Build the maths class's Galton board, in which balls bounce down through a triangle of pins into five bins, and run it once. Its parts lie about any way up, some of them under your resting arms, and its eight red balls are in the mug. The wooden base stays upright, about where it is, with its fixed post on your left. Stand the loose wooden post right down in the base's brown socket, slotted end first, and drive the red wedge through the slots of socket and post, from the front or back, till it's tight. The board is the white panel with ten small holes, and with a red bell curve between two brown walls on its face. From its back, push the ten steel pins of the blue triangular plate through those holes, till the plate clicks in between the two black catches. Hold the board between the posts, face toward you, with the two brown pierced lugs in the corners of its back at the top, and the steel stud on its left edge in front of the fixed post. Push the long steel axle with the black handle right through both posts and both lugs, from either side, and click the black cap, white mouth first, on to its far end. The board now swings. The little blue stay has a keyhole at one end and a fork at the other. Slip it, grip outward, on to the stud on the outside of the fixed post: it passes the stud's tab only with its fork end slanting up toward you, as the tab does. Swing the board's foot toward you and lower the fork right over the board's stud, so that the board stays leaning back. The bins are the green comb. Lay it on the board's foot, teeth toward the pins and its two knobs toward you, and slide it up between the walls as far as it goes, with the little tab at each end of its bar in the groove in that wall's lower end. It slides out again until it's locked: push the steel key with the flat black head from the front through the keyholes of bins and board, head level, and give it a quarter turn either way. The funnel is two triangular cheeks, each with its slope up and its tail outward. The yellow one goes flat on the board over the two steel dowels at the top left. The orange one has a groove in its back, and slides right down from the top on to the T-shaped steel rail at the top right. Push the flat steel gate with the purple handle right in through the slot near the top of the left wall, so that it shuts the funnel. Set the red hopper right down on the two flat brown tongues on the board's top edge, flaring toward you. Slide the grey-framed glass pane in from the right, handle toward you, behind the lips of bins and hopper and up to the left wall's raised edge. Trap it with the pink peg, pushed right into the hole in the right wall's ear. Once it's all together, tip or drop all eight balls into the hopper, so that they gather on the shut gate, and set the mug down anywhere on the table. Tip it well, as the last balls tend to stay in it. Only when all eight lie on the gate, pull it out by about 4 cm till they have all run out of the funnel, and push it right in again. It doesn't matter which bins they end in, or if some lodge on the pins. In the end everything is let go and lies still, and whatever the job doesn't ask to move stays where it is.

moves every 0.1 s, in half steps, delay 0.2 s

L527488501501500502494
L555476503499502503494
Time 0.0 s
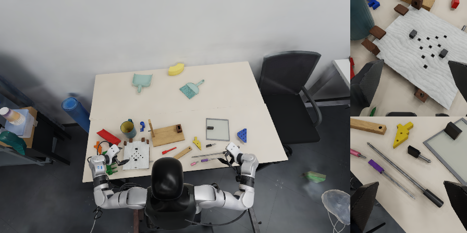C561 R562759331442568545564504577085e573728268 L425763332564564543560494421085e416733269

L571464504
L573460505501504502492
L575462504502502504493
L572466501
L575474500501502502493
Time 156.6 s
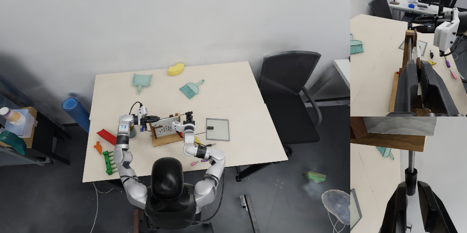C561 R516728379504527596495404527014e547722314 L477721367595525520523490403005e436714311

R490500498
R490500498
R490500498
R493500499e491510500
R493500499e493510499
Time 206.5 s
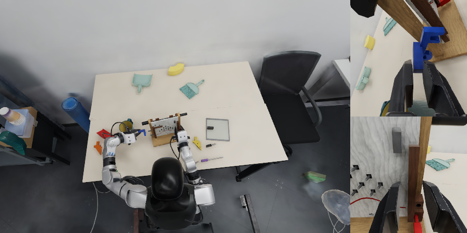C561 R500746368475507597597500525027e526757282 L448747360573541554519565426012e421730291

R496496502501498502487 L515504504
R496496500501498502490 L512504501
R496496500501498502490 L507504501
R496496500501498502490 L506504499
R496498500 L506504499
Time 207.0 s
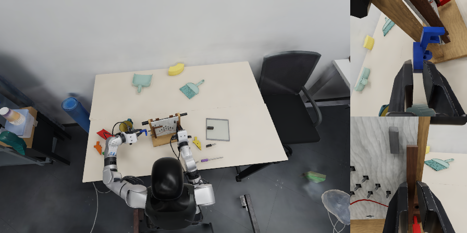C561 R500746368476507597597500524011e526756283 L450747361573541555519565426012e421731291

R496498500 L504502500
L503504501
L502502499
hold
hold
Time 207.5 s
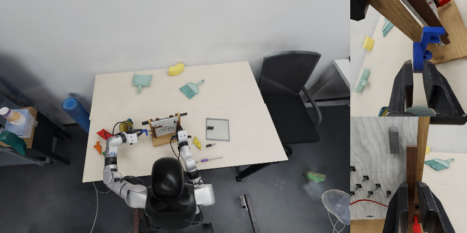C561 R500746368476507597597500524011e526756283 L450747361573541554518565426012e421731291

hold
R501496493489500496490 L502500499
R502496486477500493490
R505494482472500493490
R505494482472500493490
R504496485478500495490
R504498489488500497490 L503500501
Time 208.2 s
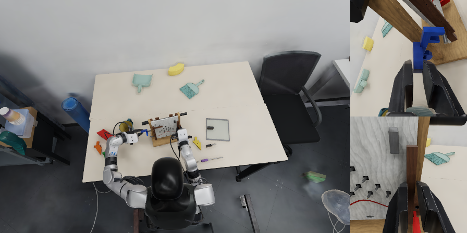C561 R501745366476521595597500524011e524755286 L451747360573541554518565426012e422731291

R502500495 L507500501
L510502502
L510502502
L508500503
L505500502
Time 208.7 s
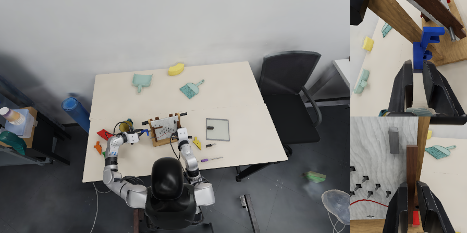C561 R501744365476526594597500524011e523754289 L452748361573541554518565426012e421731291

hold
hold
hold
hold
hold
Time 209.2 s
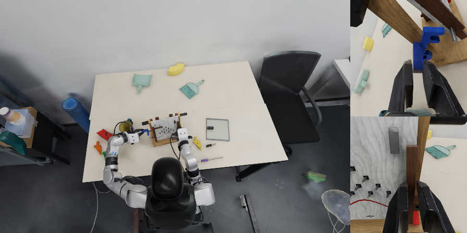C561 R501744365476526594597500524011e523754289 L452747361573541554518565426012e422731291

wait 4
L503500501
L506500499
L509500500
L510500502
L505500502
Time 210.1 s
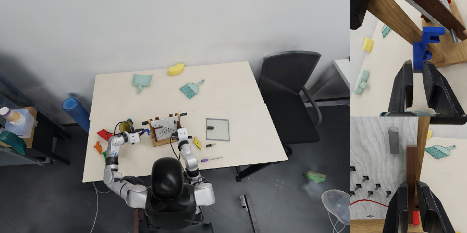C561 R501744365476526594597500524011e523754289 L453747361573542554518565426012e422732292

hold
hold
hold
hold
hold
hold
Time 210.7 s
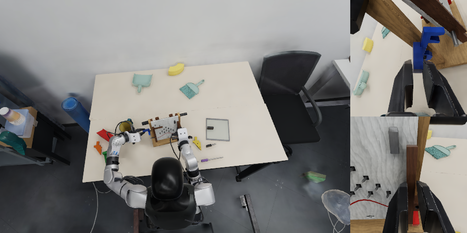C561 R501744365476526594597500524011e523754289 L454747361573541554518565426012e422732292

hold
L504500500
L507500501
L510500502
L510500502
L507500501
hold
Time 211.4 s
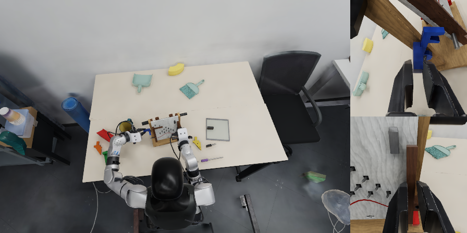C561 R501744365476526594597500524011e523754289 L455747362573541554518565426012e422732291

L500502496512500503490
L501502493525500506490
L502502490535500508490
L502502490536500510490
L502504490536500510490
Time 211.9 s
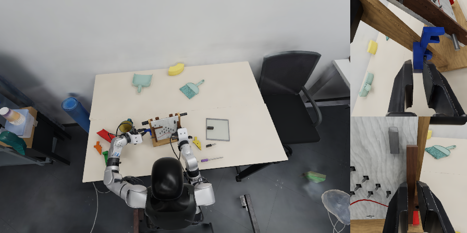C561 R501744365476526594597500524011e523754289 L456748361572537558518571432012e422733290

L501504493536500510490
L501504493536500510490
L501506493534500511490
L501506493534500511490
L501506493536500510490
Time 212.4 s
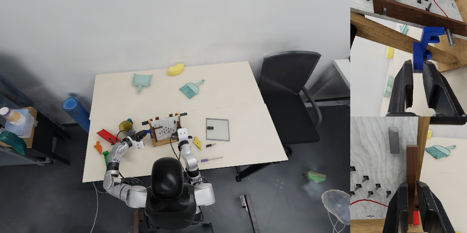C561 R501744365476526594597500524011e523754289 L456748359570524567511589457012e421736285

L499506494535500508490
L499508494533500509490
L500508496528500507490
L498506496523498507490
L498506496520498506490
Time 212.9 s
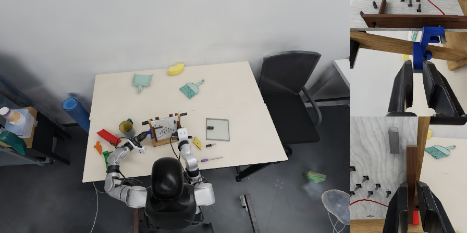C561 R501744365477526594597500524011e523754289 L457750358569511572504598481012e422739283

L498506496520500504490
L500506496520500504490
L498506496520500504490
L498506496520500506490
L500506496520500504490
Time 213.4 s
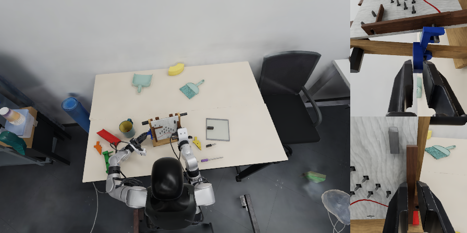C561 R501744365477526594597500524011e523754289 L457751357568502573500600497012e423740283

L498504496512500503490
L499504498
hold
hold
hold
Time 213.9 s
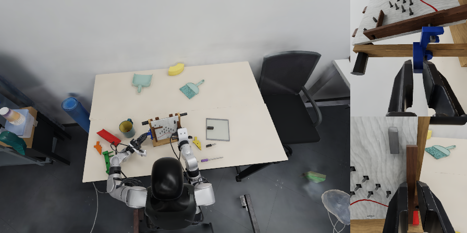C561 R501744365477526594597500524011e523754289 L457751357569497573498600506012e424741283

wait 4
R498500501500500500515 L500502500498500501515
R498500501500500500515 L500500500500500500515
R498502501500500500512 L500498500500500500512
R502506499 L500494500
R505502487 L493496470499498498500
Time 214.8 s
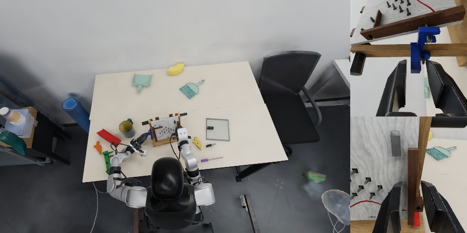C561 R500744365476525594597501525024e523754288 L457752357569498573498600505025e423741281

R510498471 L488496442
R509498473 L490486451
R516498468494496492500 L494470474493492503500
R526502461490494483500 L490466485479482508500
R532510469483490473500 L490460483470476507500
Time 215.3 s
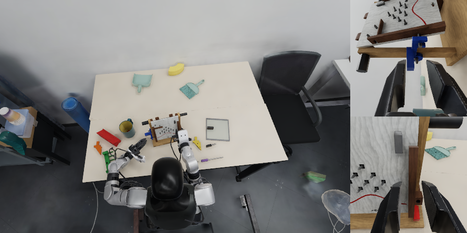C561 R502743361475526593597500526025e525754288 L455753349567502574497600500026e421741273

R531518485481486469500 L490454489472476507500
R534530497480484467500 L489456492470476507500
R522524496481492478500 L494470496482484504500
R521520497479492479500e586454541 L493474494480484505500
R523516498476490474500e589438548 L489476492475480508500
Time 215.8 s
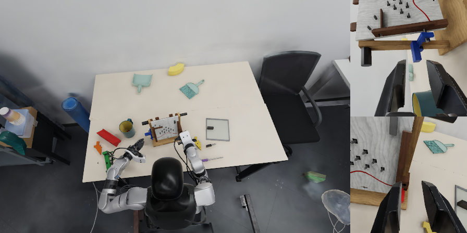C561 R508745357474539588592483535025e533751294 L453747346555523581491597479026e418737265

R530520493471484472500 L490472487467476509500
R529522491471484472500 L489470485467474509500
R531524494473486471500 L487474486465474510500
R535524499474486468500 L484476485465474510500
R538524500476488467500 L480480485465474510500
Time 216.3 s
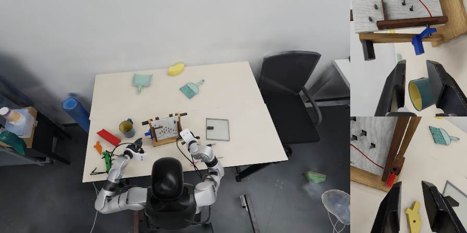C561 R514748357477559577580466550025e550738303 L452741343538546580489588455026e416732266

R538524500477488466500 L473490484464472508505
R538522502477488466500 L467496487464472508505
R542518504480490467500 L461506488462472509500
R545516505482492467500 L455510488462472509500
R542514504482492467500e510432511 L444520489460472510500
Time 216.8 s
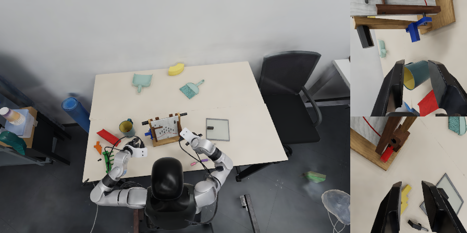C561 R520754356486577562561457567025e556724307 L447737341520567571493573432030e413723273

R542512504484492466500e502430513 L434526492462470509500
R540518501481492465500 L424534494463470511500
R537520498479492466500 L419536497465472510500
R537514503484492466500 L414538497466472512500
R534510502485492467500 L414538497466474512500
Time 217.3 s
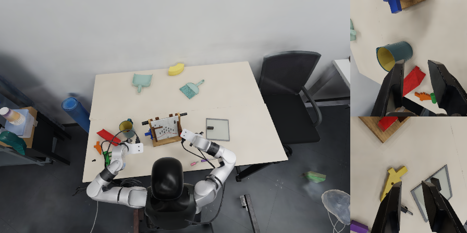C561 R526757354500587550542455579025e556712310 L437741338504585553501553415030e412715277

R525504506492496479500 L439524498478482510500e502474508
R522502505491496477500e480466509 L435526498477482511500e503480512
R520502504490494474500e473464513 L431532495472478511500
R517500503493496481500 L444526498479482508500
R521508497491498480500 L436530495477482511505
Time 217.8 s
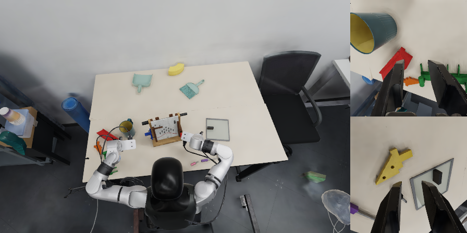C561 R531760353518590539521457588025e551705313 L422748338492595531513532406030e413711280

R519502502491494476500 L427530495473480513505
R513494509496496482500 L439520498481482511500e507496523
R518496509495496480505 L435524493477480513500e508496525
R518500505493494477505e467478509 L427530491472478511500
R514494511498494481500e470478507 L441526493477482509500
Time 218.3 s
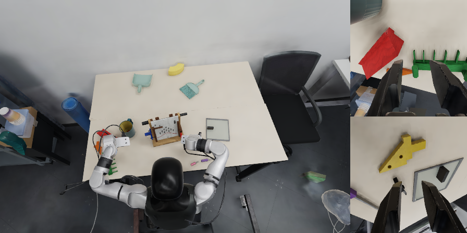C561 R534764349530590530508466594027e545701316 L411754337483598514522517404034e415713286

R515500504494498483500 L438522490479484512500
R514502502494498483500 L443516492479486512500
R510498506496496482500 L442516494481484511500
R509492514501498488500 L452510492485486510500e516492528
R510494511497494484500 L470504492492492506500e508486516
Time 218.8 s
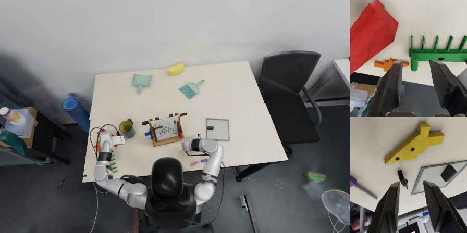C561 R537766347544587525495475597029e538699318 L400760337478597495532502405034e417714292

R512498507493490477500 L486502493495496504500
R512502507491488471500 L490502494
R515500508494492474500 L491496500
R512496512497494479500 L494494501
R511496510498494481500e468500502 L494494501
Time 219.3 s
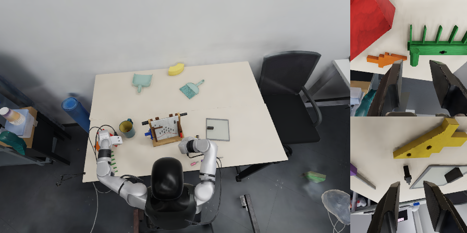C561 R539768345557579521482487597029e531700319 L397761336476596490534499406034e419713295

R510496511497492479500 L494494501
R512498506495494480500 L496496500e500484500
R512498506498500487500 L496498500e500484500
R505494511 L500504496
R501494515506502499500 L500506496
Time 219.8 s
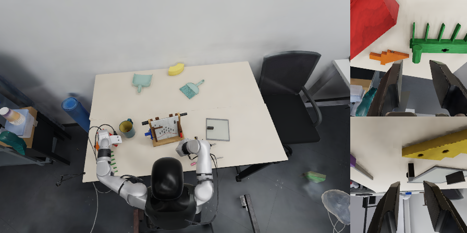C561 R542769344567571520474498596029e525701319 L396760337475596491535501406034e419712295

R498494514
R498494514505502502500
R498494514506502504500
R498496510
R497496508
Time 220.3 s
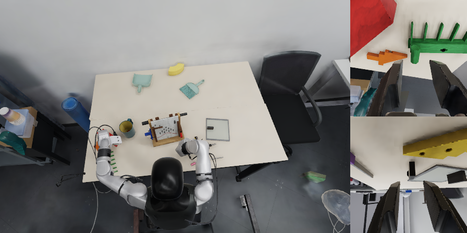C561 R542769345568571520474497597029e524701319 L396761336475596490535499406034e419712295

R498496505
hold
hold
hold
hold
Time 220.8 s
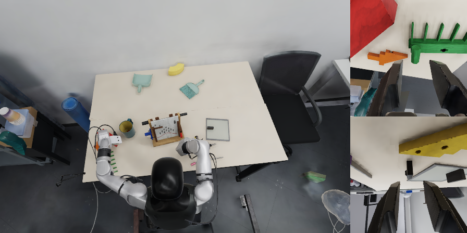C561 R542768346567571520475496597029e525702319 L396761336475596490535500406034e419712295

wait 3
R512512501 L497516499
R520522504497498499500 L495528498501500497500
R522524505 L496532497
R520520506496498497494 L499530498501502497494
R520518504499500498494 L499526498500500500494
R519518502 L499524498
R513514500 L500518500
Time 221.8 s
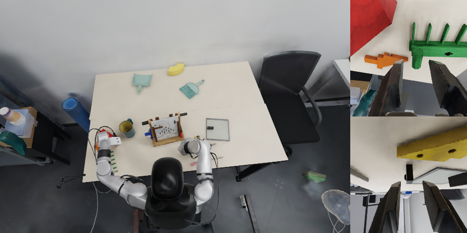C561 R545772347567571520474497597025e527704320 L395766336475597491535500406030e419713296

R513512500e518518500 L499520498
R514514502e521520501 L499520498
R512514503 L498522496
R506510504 L498518496
R504506500498500501476 L500514496499502498471
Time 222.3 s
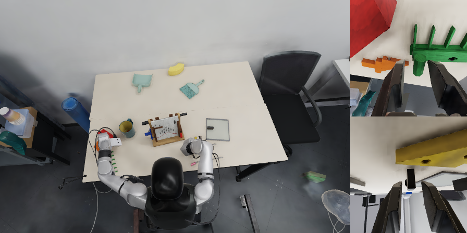C561 R548775348567571521474496596024e529707320 L394769336475597492536501407029e420715296

R503506496497500499476 L504508498499502498471e502494504
R503506496497500499490 L504506498499502498485e502494504
R503504496497500499492 L503506496497500499487
R502506495497500499492 L502506495497500499487
R502504495497500499492 L502506495497500499487
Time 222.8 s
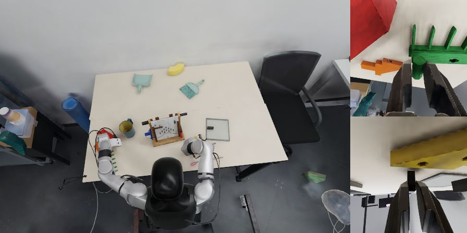C561 R548775348567571521474496596009e530707320 L394770336476597492535501406014e420714296

R502504495 L501506497
R502504495 L501506497
R500504496 L501506497
R500504496 L503506496
R500504496 L501504497
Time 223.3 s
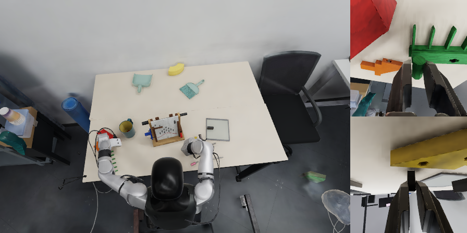C561 R549775348567571521473496596009e530707320 L394770336476597492536501407014e420714297

R501504497 L503506496
R501504497 L501506497
R501504497 L501506497
R501504497 L501506497
R501504497 L501506497
R501504497 L503504496
R501504497 L503506496
R501504497 L501506497
R501504497 L500504496
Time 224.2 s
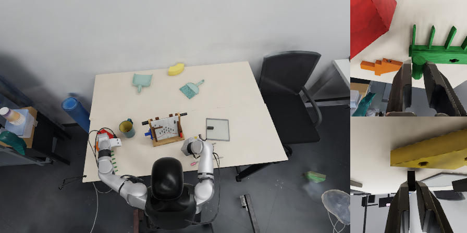C561 R549775348568571521474496596009e530707320 L394770336476597492536501407014e420714296

R501504497 L501506497
R499476498 L501478497
R497450499 L502452499501500497490
R471442496502494514492 L518440505512494488490
R449448495505488529492 L531440510524488480490
R430470487501484539492 L548458513530486470490
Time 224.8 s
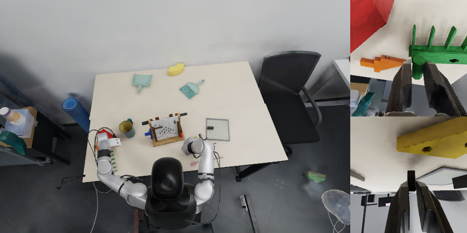C561 R548769347566572520473498596009e531703319 L394764335478597492537501407014e419712294

R420480489502480541492 L556472515531486468490
R415488489501478544492 L559480516533486467490
R413484490504478545492 L557476517535486466490
R412482491504478545492 L557474517535486466490
R412482491504478545492 L559474521535486466490
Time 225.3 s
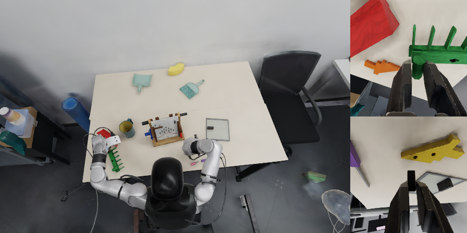C561 R534767343539589524464491593009e538694316 L404759335500599511549510413014e415707286

R410482492504478545492e534500488 L558476519535484466490
R410480492504478545492e532504489 L558478519535484466490
R409478495506478546492 L558480519535486466490
R410474496507478548492 L558482519536486465490
R411476494504478547492 L558486519536486465490
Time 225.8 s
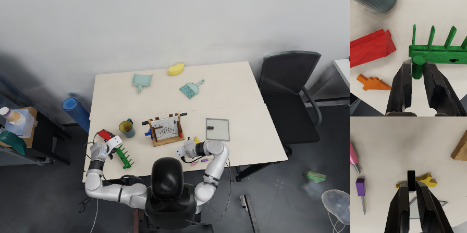C561 R518766339507597525457480588009e545694314 L414758337520592534563514424014e413703278

R410476492504478547492 L558490519536486463490
R410474492507478548492 L557496517535486466490
R415472494509478547492 L552498517535484466490
R423468497513478547492 L552500515535484466490
R428464499518478547492 L550502516536484465490
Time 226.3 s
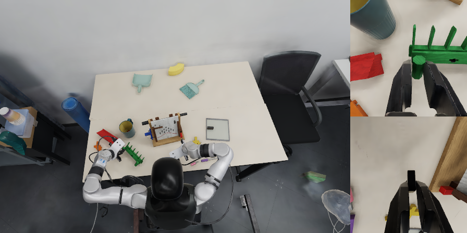C561 R502765335473593523454466582009e551697312 L426759339535575556575513435014e413701274

R440460500524480546492 L552506515536484465490
R447458501528482544492 L549506514535484466490
R461456503531484543492 L548506513536484468490
R471454505535486541492 L546506513536484468490
R485452505538488537492 L545506512535484470490
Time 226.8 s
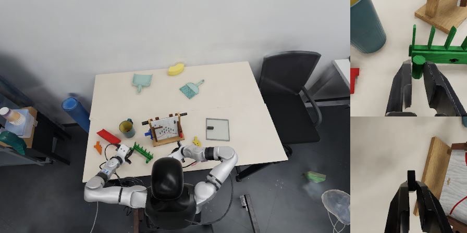C561 R493761334443577528459444572009e557702309 L436764340542550576585506448014e413709275

R490454502537488536492 L538504511534484473490
R490462502529490524492e525514477 L523498507525490482490
R493462503530492526492 L509492505514496493490
R495454509536492529492 L500488504507500501490
R500448509540492532492 L503492501
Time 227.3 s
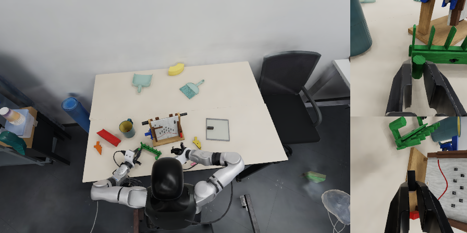C561 R493757334427558538470424557009e563705303 L444767342541527587591499458014e413721276

R499456507535492528492 L503494501
R501462506531494523492 L503494501
R501464506528496522492 L503494501
R503464507528496522492 L503494501
R503466505526496523492 L501496502
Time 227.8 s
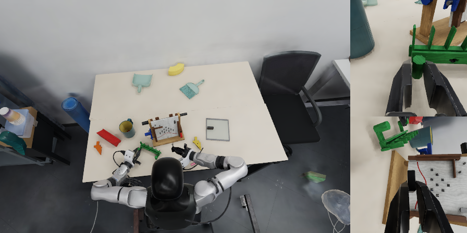C561 R494752335417534545483409538009e567707299 L444767342541527587590500457014e413722276

R503470505522498518492
R498476505514498511492
R495478504510500506492
R496482506507500506492
R495482504507500506492
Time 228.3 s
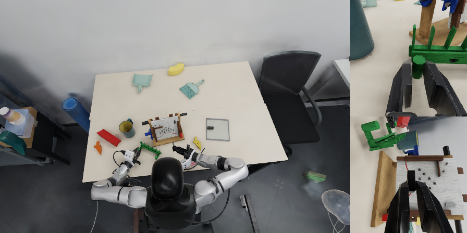C561 R495749335414522546491405528009e567709298 L444767342542526587590500457014e413722277

R495482504506500504492
R495484504504500505492
R495484504
R497488504
R499492503
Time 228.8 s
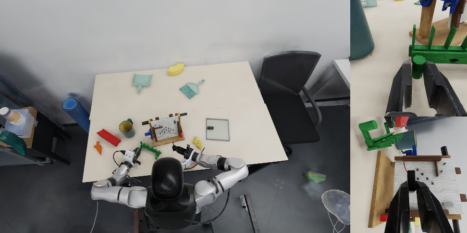C561 R495748335414520547492404527009e567709298 L444766342542526587590501457014e413722277

R499496503
hold
hold
hold
hold
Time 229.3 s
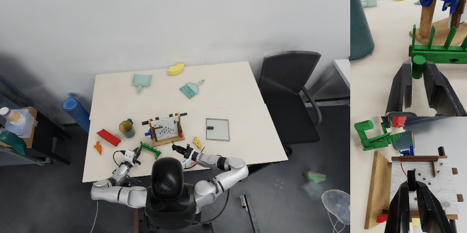C561 R495747336414519547493404526009e567709298 L444766342542526587590501457014e413722277

L500510500
L500516500
L502520499
L504522498
L503518496
L503518496
L505518496
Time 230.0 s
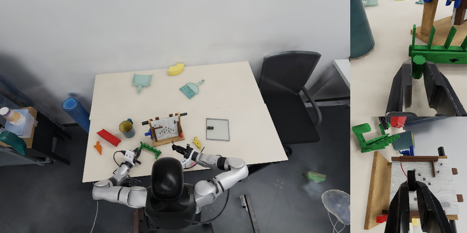C561 R495747336414519547493404526009e567709298 L444769343541525588591501457014e414724277

L505516496
L504512494
L504508494499502498514
L506508493499502498514
L504508494497502499511
